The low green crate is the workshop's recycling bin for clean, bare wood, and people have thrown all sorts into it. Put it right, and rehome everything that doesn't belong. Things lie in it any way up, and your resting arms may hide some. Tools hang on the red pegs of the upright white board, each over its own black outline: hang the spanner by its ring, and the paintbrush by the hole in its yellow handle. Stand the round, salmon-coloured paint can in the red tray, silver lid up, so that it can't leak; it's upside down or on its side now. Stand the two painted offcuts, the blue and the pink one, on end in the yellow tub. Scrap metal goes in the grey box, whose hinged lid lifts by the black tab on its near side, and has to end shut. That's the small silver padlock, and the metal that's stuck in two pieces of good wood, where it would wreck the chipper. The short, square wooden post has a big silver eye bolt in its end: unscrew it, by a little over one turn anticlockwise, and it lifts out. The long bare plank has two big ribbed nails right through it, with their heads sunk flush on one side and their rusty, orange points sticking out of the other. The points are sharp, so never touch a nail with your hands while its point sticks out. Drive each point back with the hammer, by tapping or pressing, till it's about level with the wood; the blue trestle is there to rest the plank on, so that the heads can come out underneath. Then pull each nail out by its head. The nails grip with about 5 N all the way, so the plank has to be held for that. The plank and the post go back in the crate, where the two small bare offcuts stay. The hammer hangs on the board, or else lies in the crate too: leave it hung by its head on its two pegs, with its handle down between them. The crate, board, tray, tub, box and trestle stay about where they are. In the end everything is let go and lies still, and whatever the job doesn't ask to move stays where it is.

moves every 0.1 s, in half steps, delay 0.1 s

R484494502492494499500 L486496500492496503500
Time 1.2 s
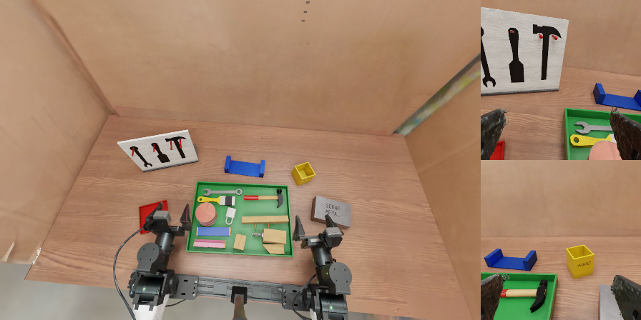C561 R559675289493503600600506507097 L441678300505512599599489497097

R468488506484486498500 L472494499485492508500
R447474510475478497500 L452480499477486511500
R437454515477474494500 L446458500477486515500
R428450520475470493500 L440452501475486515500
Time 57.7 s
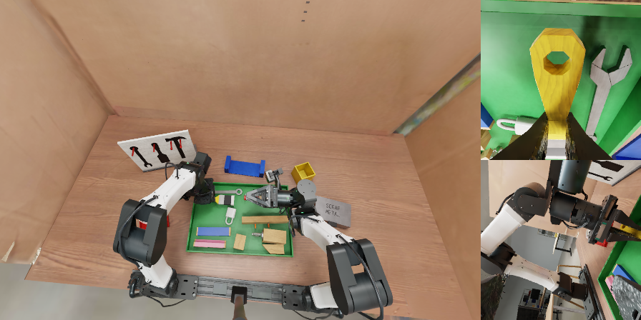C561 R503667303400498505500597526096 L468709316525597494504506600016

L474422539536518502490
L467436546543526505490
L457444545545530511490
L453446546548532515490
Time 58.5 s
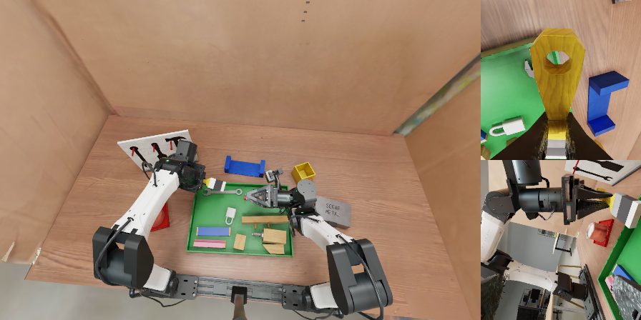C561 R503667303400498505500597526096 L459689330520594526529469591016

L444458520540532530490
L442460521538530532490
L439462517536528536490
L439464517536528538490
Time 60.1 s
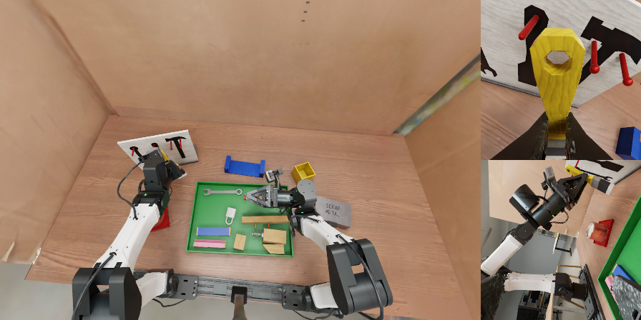C561 R503667303400498505500597526096 L428678342483556581588473538016

L440524468510500551490
L445526476505500548490
L459516496504500534490
L471514511498500522490
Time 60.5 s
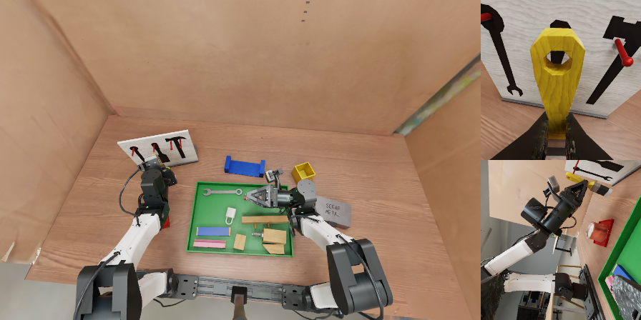C561 R503667303400498505500597526096 L420681340472543586593491535016

L482512516497500512490
L484498520503500508490
L485484524507500507490
L487482524507500505490
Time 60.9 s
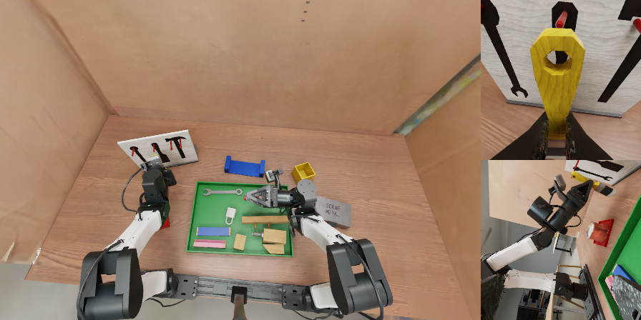C561 R503667303400498505500597526096 L419685342470544585594498535016

L489484523504500504490
L488486521
L492484515
L497486506504500502490
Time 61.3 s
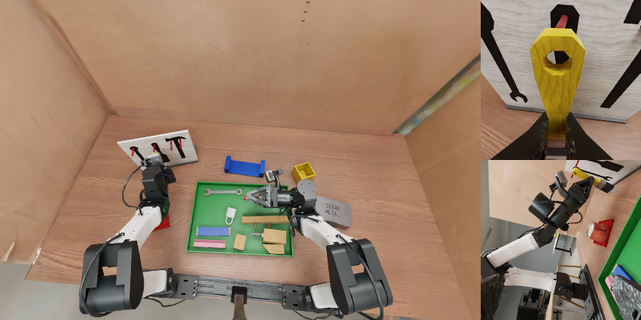C561 R503667303400498505500597526096 L418686345469544584594499535016

L498482504
L498482504
L498482504
L498482504
L498482504
L498482504
L498482504
L498482504
L498484502
L498488502
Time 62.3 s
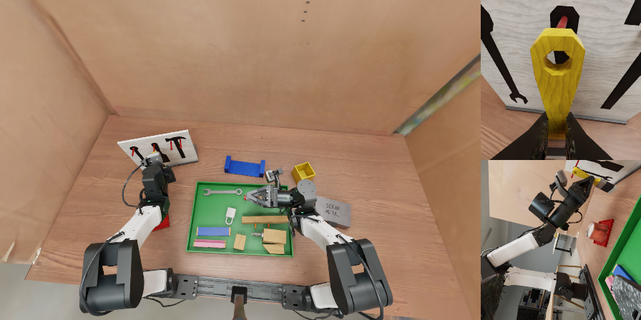C561 R503667303400498505500597526096 L417686345469544584594499535016

L498490500
L498490500
L498490500
L498490500
L498490500
L498492500
L498496500
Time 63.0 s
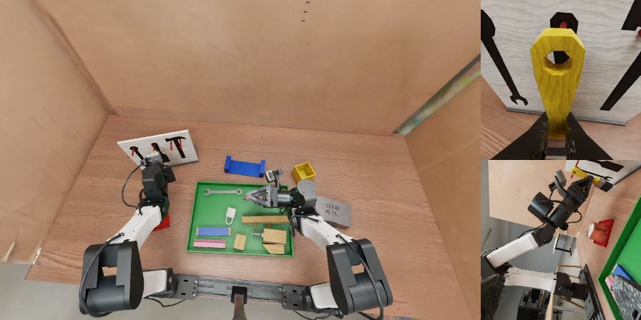C561 R503667303400498505500597526096 L417685345469543585594499534016

hold
hold
hold
L500500504502504498490
L503498508503508494490
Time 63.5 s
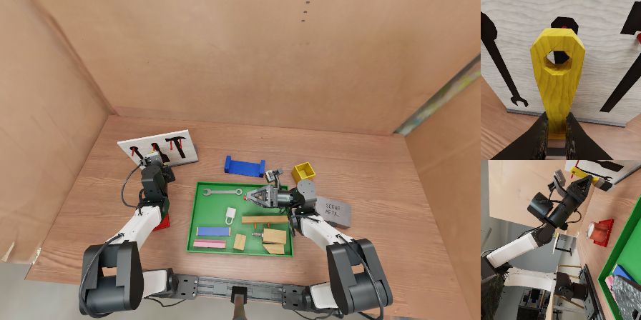C561 R503667303400498505500597526096 L417684345469542585594499535016

L501500512503508494490
L504502518501510494490
L506506515500508496490
L506514515498506496490
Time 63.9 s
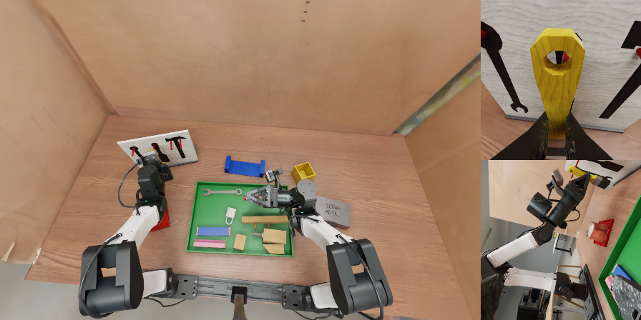C561 R503667303400498505500597526096 L416682346471539587594496533016

L504522518496504498490
L500500500500500500490
L500500500
hold
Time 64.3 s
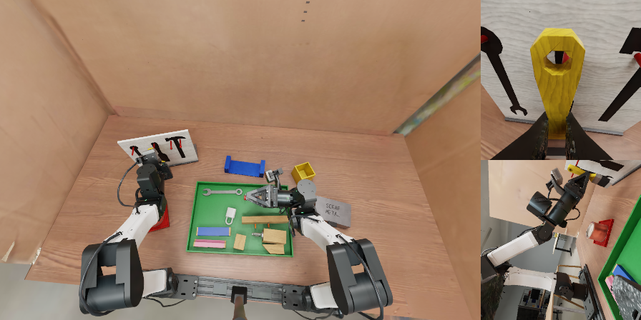C561 R503667303400498505500597526096 L416681347471539588594496533016

L502504498
L502504498
L502504500
L502504500
L502504500
L502504500
L502504500
L502504500
L502504500
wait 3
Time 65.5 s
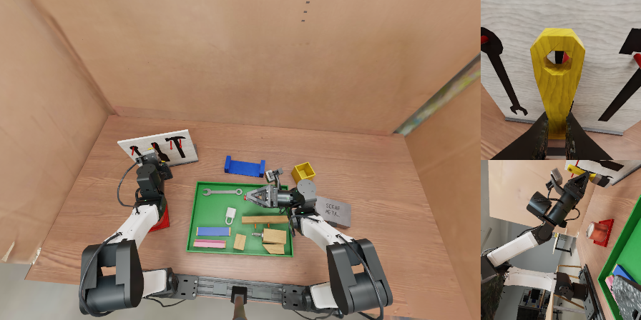C561 R503667303400498505500597526096 L416681347471539588594496533016

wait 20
L504508485496498502490
L509512475494498503490
L511514469492498505490
L511512469494498505490
L507520471492498505490
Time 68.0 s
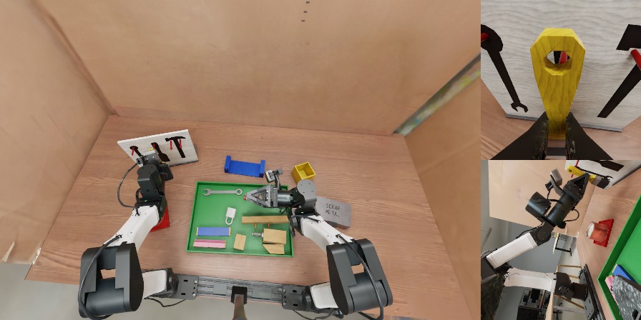C561 R503667303400498505500597526096 L417681346471540587594497533016

L505528471491496505490
L502524482492498505490
L499518490496498504490
L496514496
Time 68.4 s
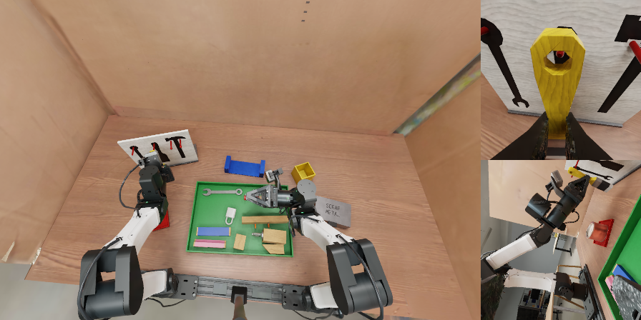C561 R503667303400498505500597526096 L417682345470541586594498534016

L494514501
L492516505
L494512505
L496504504
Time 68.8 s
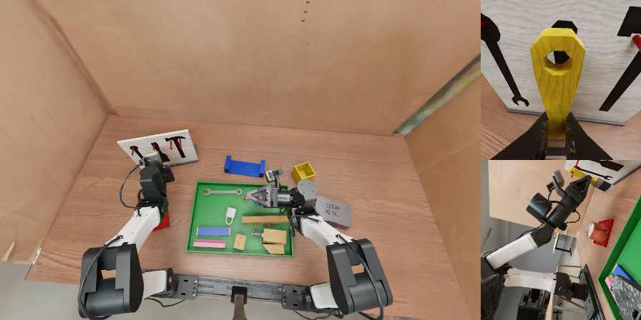C561 R503667303400498505500597526096 L417683345470542586594499533016

L496498502
L494500503
L496500502
L496500502
L496500502
L496500502
L496500502
L496500502
L496502500
L496502500
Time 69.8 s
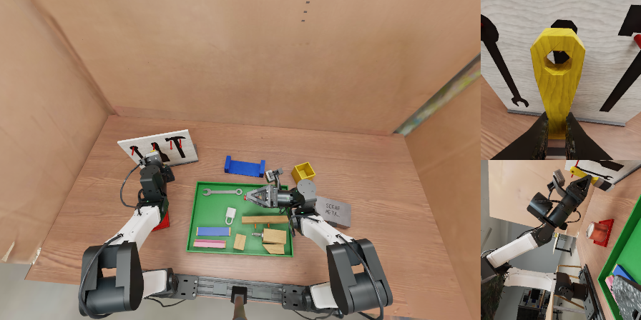C561 R503667303400498505500597526096 L417683345470542586594499533016

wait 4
L504500504501508494490
L509500507503518488490
L509500511504524483490
L512500515506526483490
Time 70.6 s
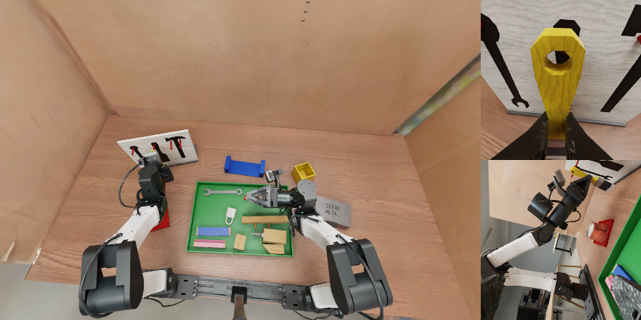C561 R503667303400498505500597526096 L416684346472542586595498532016

L514502519504522485490
L514502519501516490490
L500500500500500500490
L500500500500500500490
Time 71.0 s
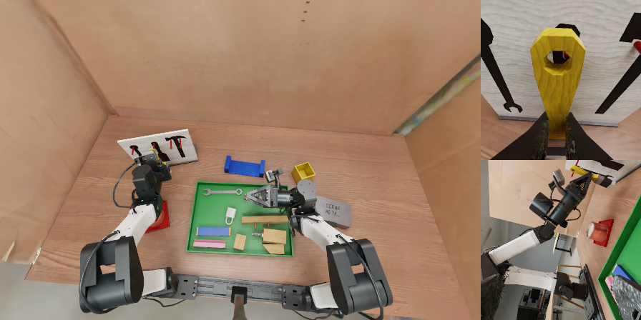C561 R503667303400498505500597526096 L416683348480541589596492525016

hold
hold
hold
hold
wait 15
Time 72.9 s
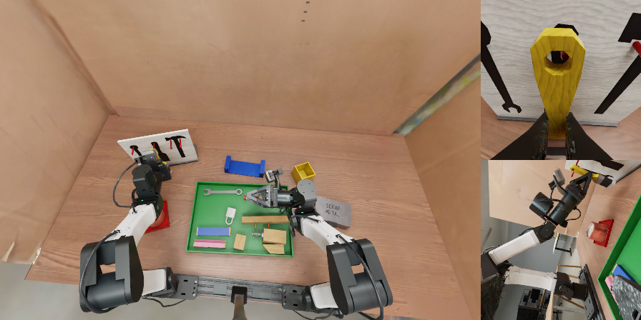C561 R503667303400498505500597526096 L416683348480541589596492525016

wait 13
L504506485496496502490
L509508475495492507490
L509508471493490509490
L510504481495492507490
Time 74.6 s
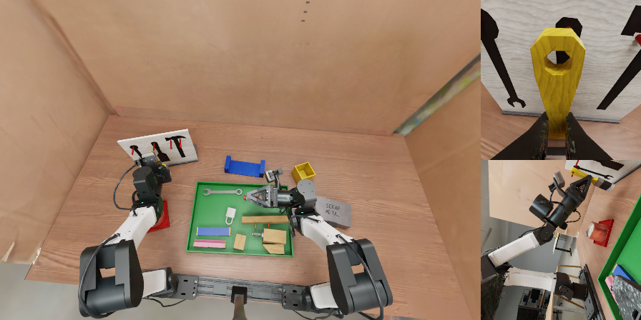C561 R503667303400498505500597526096 L416684345477542588596494528016

L503502488495490509490
L501502492495488511490
L502500500497490508490
L501498508498494504490
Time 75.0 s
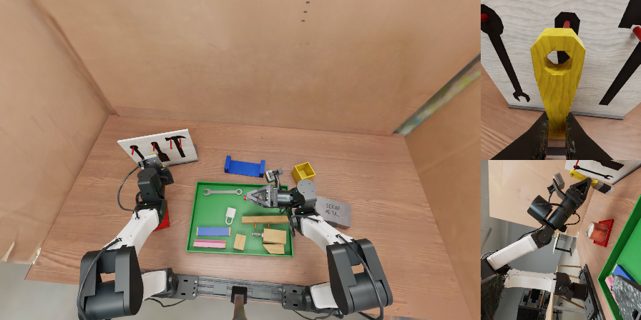C561 R503667303400498505500597526096 L417684343472543586595499532016

L500498514
L502496522502500502490
L503496524
L503494524
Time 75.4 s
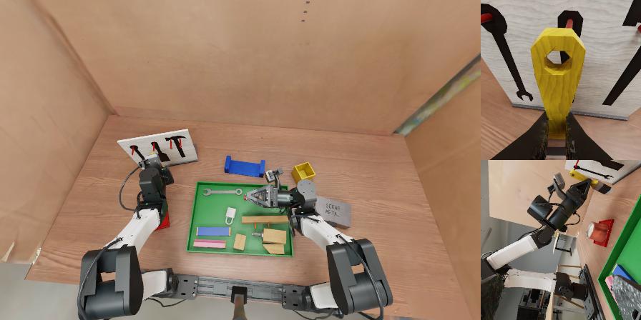C561 R503667303400498505500597526096 L416685343469543585594500534016

L500490522
L500486522
L500486520
L500488520
L502488520
L502488520
L502488520
L500488520
L500488520
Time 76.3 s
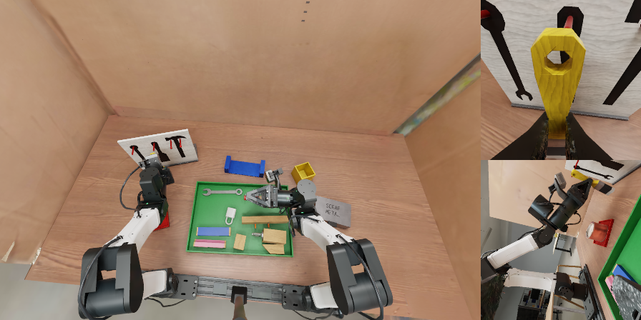C561 R503667303400498505500597526096 L416685344469543585594500534016

L502490516
L502494514
L501494512
L501494512
L501494512
L501494512
L501494512
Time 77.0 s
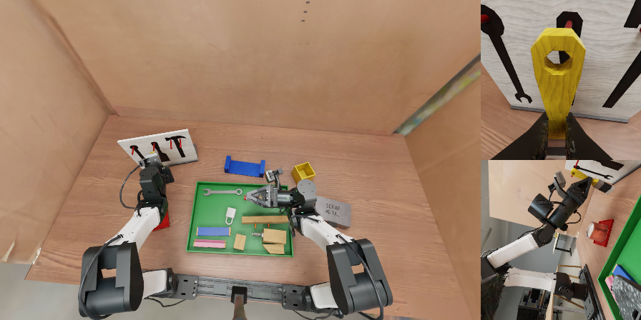C561 R503667303400498505500597526096 L416684344469542585594500534016

L501494510
L503496506
L502498504
hold
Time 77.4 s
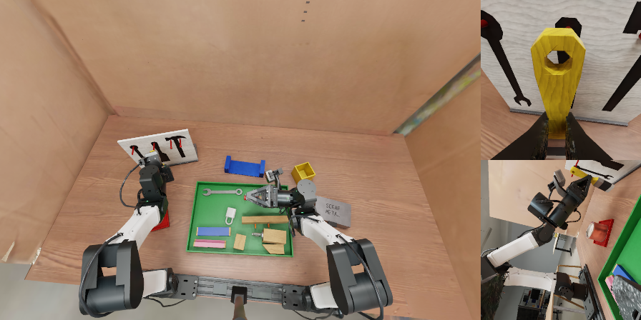C561 R503667303400498505500597526096 L416684346469542585594500534016

hold
L502498504
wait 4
L503500506
L503500510
L499500512
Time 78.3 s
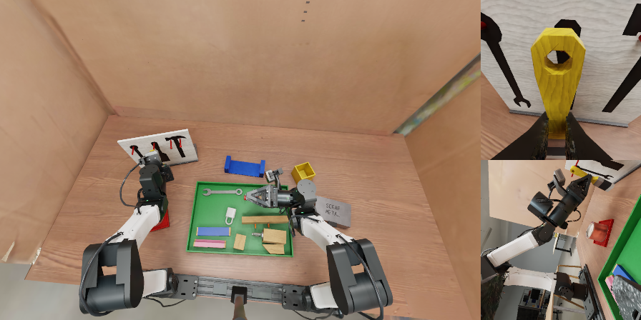C561 R503667303400498505500597526096 L416684346469542586594500534016

L498502514
L497502512
L493502513
L491502511500498498490
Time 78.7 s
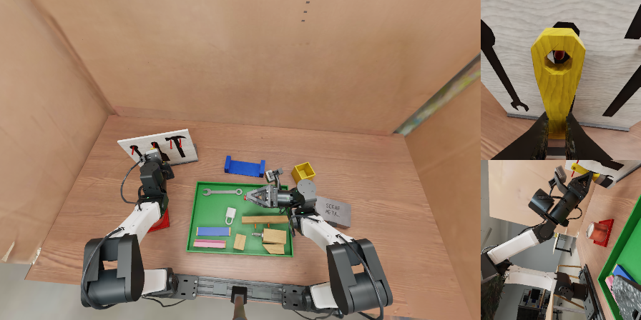C561 R503667303400498505500597526096 L416684349469542586594500534016

L491500511
L493502513
L491504513
L491504511
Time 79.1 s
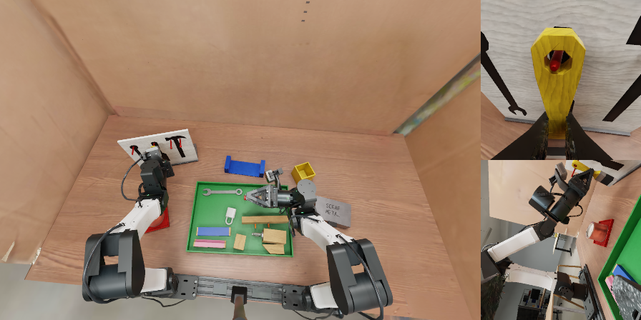C561 R503667303400498505500597526096 L416684351469542586594500534016

L491504511
L489502513
L491502511
L491504507
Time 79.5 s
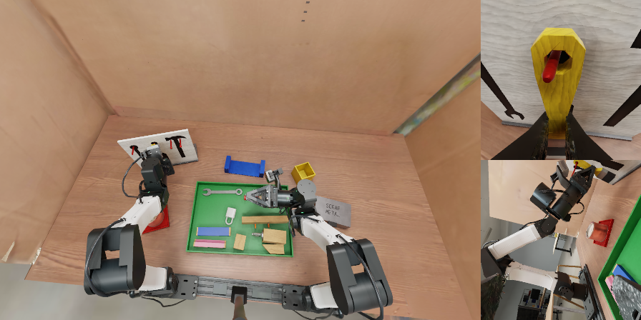C561 R503667303400498505500597526096 L415685353469542585594500534016

L489502505
L492502503
L496500502
hold
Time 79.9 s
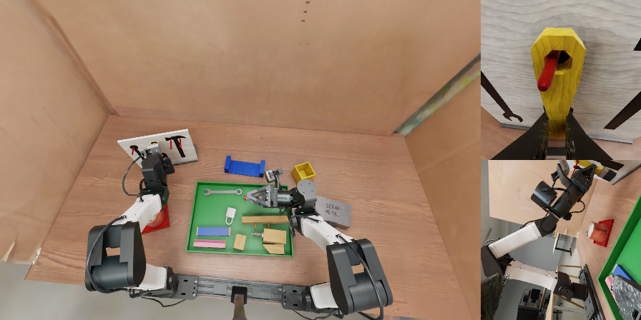C561 R503667303400498505500597526096 L415685354469542585594500534016

hold
L496502498
hold
R513490513506510499500 L498502500500500498530
R527482525510522499500 L498502498500500498530
R546474535519532494500 L504498477498500498521
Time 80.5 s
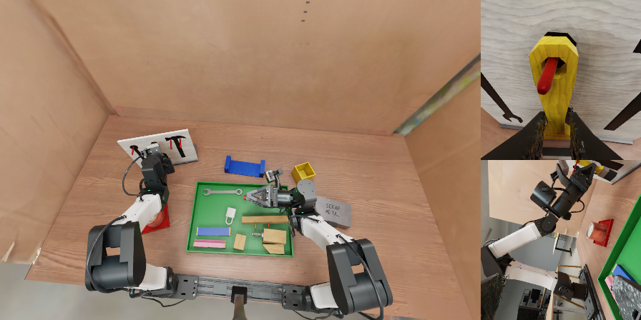C561 R504668304400499506500597525096 L415685355469542586594500534034

R559466540529538491500 L509496455496502498500
R567464539537542486500 L515486432
R569466539540542483500 L519480417
R572472534540542479500 L525484431492504501500
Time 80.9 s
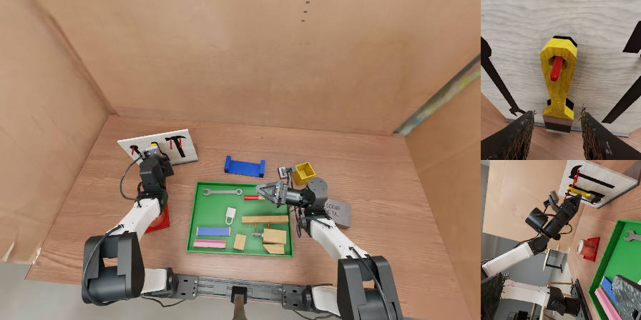C561 R513665309403502524510595531096 L416681349469542586594500534044

R574476530540542475500 L532492446486510504500
R577480524537542472500 L545514475477518509500
R579482519537542468500 L554526496472526515500
R580486513534540464500 L560524513472532517500
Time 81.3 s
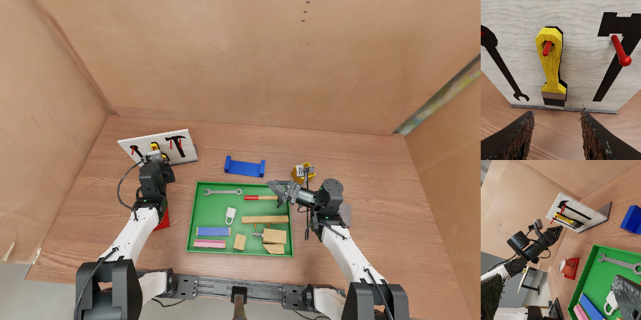C561 R524662313411508545528588539096 L421680343473549583596505528044

R581490509532538462500 L559522520472534519500
R581494503530536460500 L562528515468536522495
R582496497529536456500 L564528513468538522495
R581498489525534455500 L565526509470540521495
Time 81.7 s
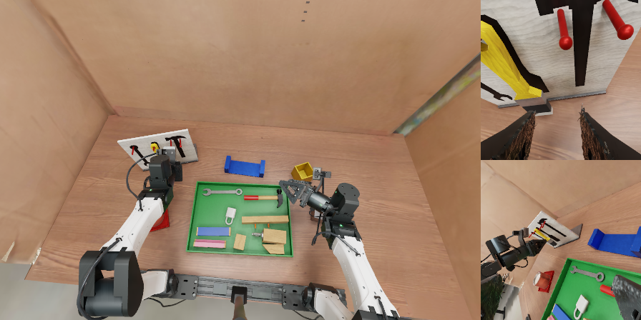C561 R537661314424517563550577540096 L430684346481560577598518510041

R581502483521532451500 L563524507472540519500
R578508477519530450500 L565526503472542519500
R578508473516528448500 L564526501472542519500
R577510467514526446500 L566526497472544517500
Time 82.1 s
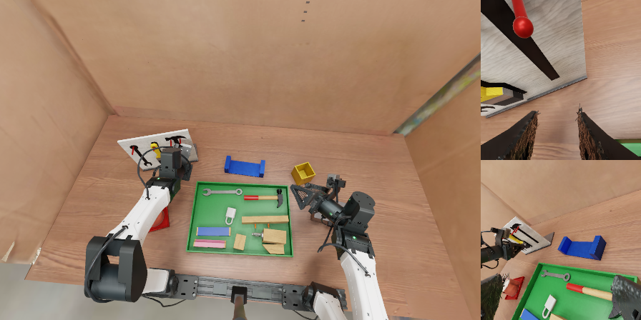C561 R549662311441527576571562534096 L440688347489571569595528487038

R574514462510526447500 L566524493472544517500
R572518456506524445500 L565524489472544517495
R569522448502522443500 L565522487474544517495
R566526442498520444500 L563522485473544515495
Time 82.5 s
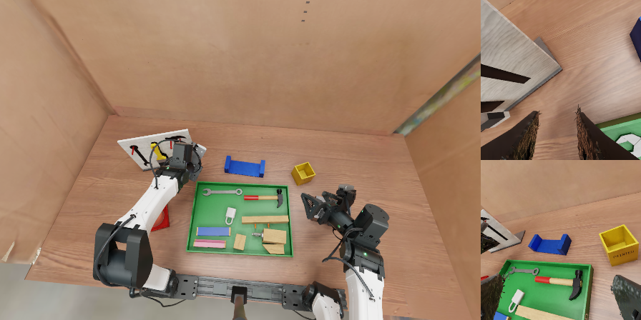C561 R560664303460538583588542523096 L450691346495581559587533462035

R562528439496516442500 L562522481473544515500
R555530436492514445500 L562522479473544513500
R551532434488512445500 L562522475473546513500
R540526445489508453500 L559520471473546513500
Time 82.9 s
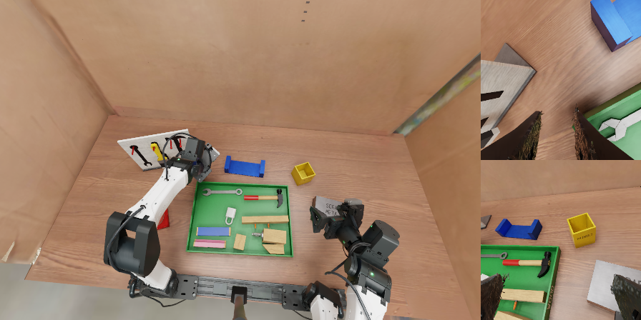C561 R569668293479550584597520512096 L460694344499589546573532440031

R532520458492504461500 L559520469473546511500
R519514476495500474500 L557518468473546511500
R513510487498500484500 L557518466473546511500
R505508493499500492500 L556518462473546509500
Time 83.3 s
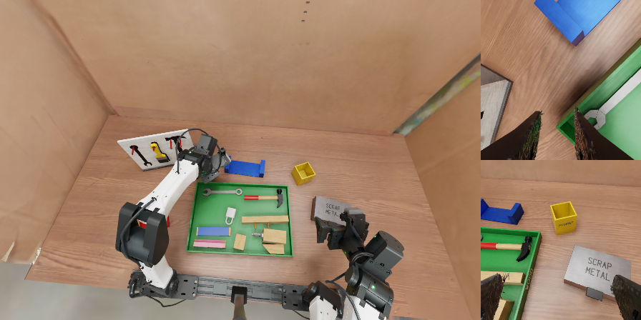C561 R573670287491556582600502510096 L468696339501595533554527421031

R503510494 L554516460473546509500
R502510496 L551516456473546507500
R502510496 L551514454473546507500
R502508496 L549514450473546507500
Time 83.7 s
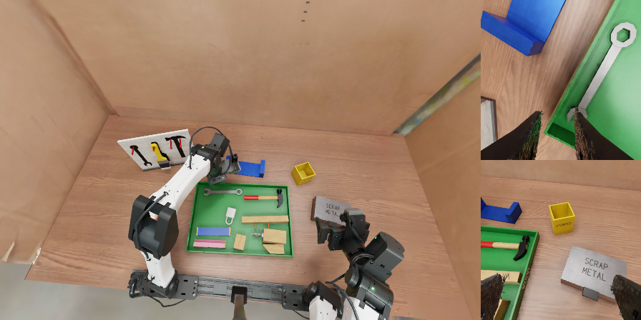C561 R573670286492556583600500510096 L476697333501598519533517407031

R500508496 L547514451473546507500
R502508496 L542524457474540505500
R500508496 L532532464478534502500
R500508496 L521528472484522500500
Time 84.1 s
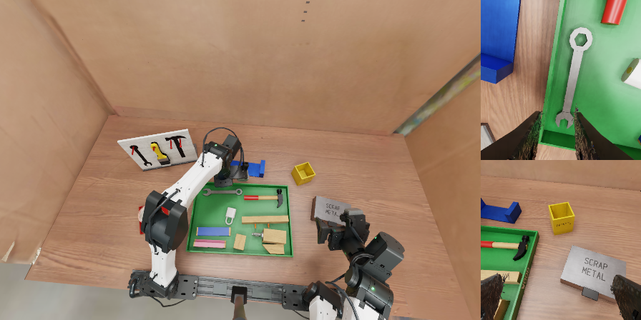C561 R574670286492556583600500510096 L483699328499600508511508401031

R500508496 L511528475486514500500
R500508496 L506528477490508499500
R500508496 L504532477490506501500
R500508496 L501536474488504501500
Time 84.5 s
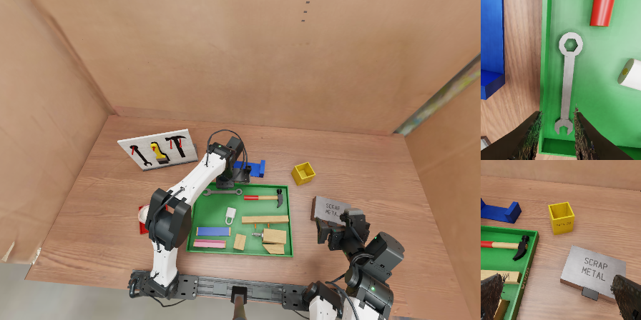C561 R574670286492556583600500510096 L485701327499600505504505400031

R500508496 L499540470486504502500
R500508496 L497532474488504503500
R500508498498498500500 L498522478490502503500
R500506498 L498514480492502503500
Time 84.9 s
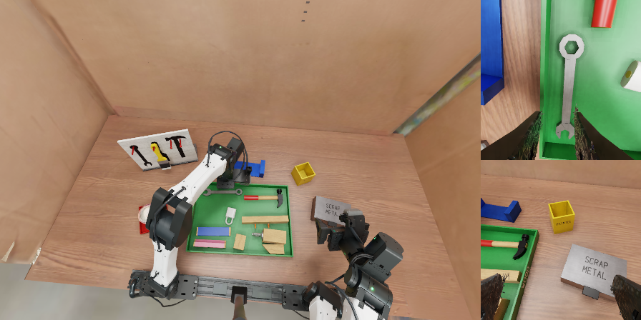C561 R573671286492556582600500510096 L485703327499600505503505400031

R498504498 L498514480492502501500
R498504498 L498514480492502501500
R498504500 L498516480492502501500
L498514480492502501500
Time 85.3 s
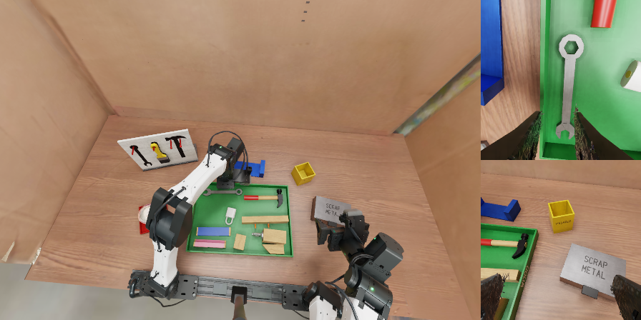C561 R574671286492556582599499510096 L485703327499600505503505400031

L498514480492502503500
L498514480492502503500
L498516480492502501500
L498514480492500501500
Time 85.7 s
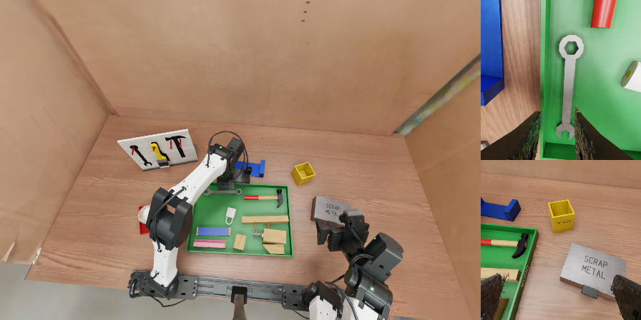C561 R574671286492556582599499510096 L485703327499600505503505400031

L498514480492500503500
L498516480492500503500
L498514480492500501500
L498514480492500503500
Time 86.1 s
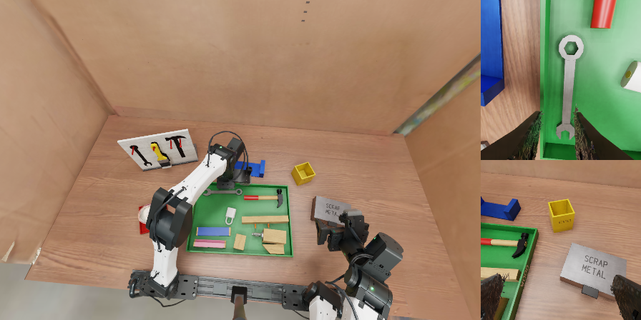C561 R574671286492557582599499510096 L485703327499600505502506400031

L496516480492500503500
L498516480492500501500
L496516480492500503500
L496516480492500503500
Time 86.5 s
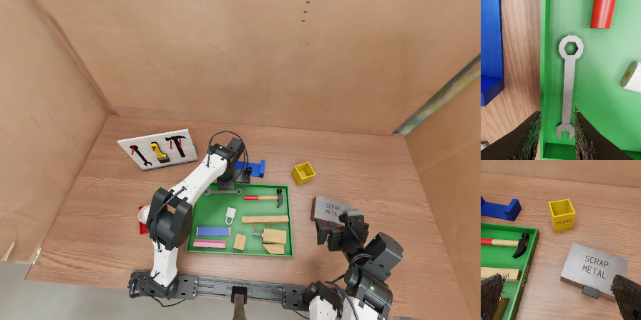C561 R573671286492557582599500510096 L485703327499600506502506400031

L496514480492500503500
L496514480492500503500
L496516480492500503500
L496514480492500501500
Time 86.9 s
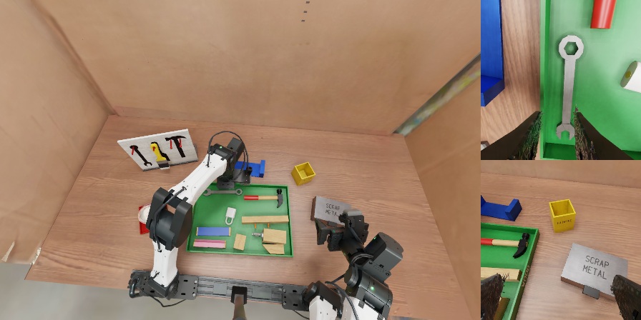C561 R573671286491557582599500511096 L485703327499600506502506400031

L496516480492500501500
L496514480492500503500
L496516480492500503500
L496516480492500503500
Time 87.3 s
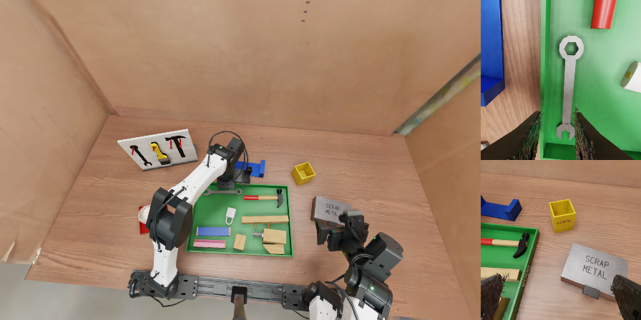C561 R573671286491557582599500511096 L485703327499600506502506400031

L496516480492500503500
L496514480492500503500
L496514480492500503500
L496514480492500503500
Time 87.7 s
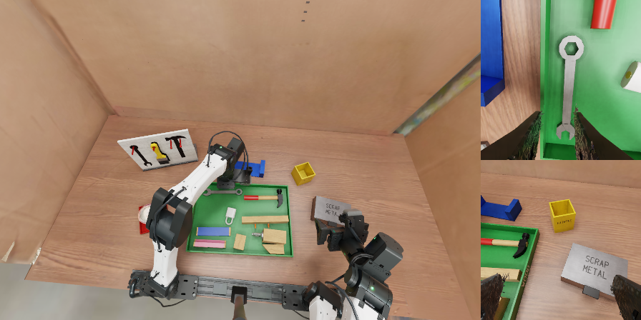C561 R573671286491557582599500511096 L485703327499600506502506400031

L496514480492500503500
L496514480492500503500
L496512484492500501500
L497508488
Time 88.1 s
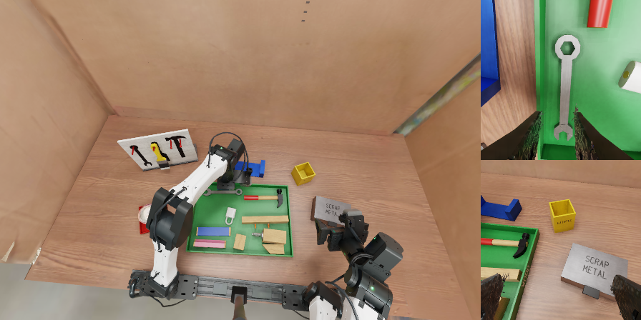C561 R573671286491557582599500511096 L485704326499600504502504400031

L499506492
L499506494
L499504494
L499504494
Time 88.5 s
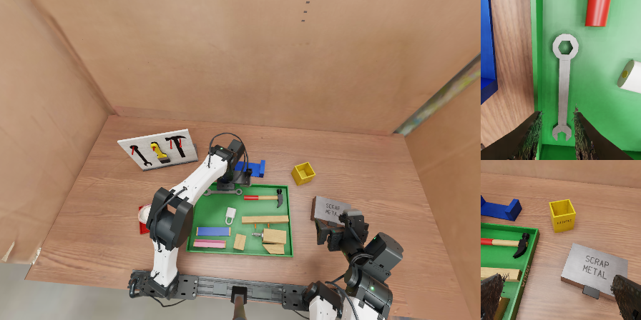C561 R573671286491557582599500511096 L485704326498600504502504400031

L499504494
L499504494
L499504494
L500504496
